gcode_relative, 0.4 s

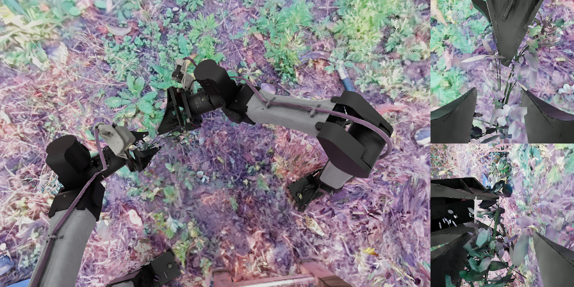R 337 42 322, 20 92 -32, 3 -33 -94, 73. L 330 97 324, 22 -92 -33, -96 -25 7, 51. Camera 145 -12 940, 16 -7 -99, -46 -89 -1

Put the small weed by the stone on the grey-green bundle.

T1 G91 G1 X2.0 Y-49.8 Z2.4 A-3.9 B-0.9 C-0.7 S74.0
T2 G91 G1 X-1.4 Y56.9 Z-0.8 A1.2 B2.7 C9.4 S10.4
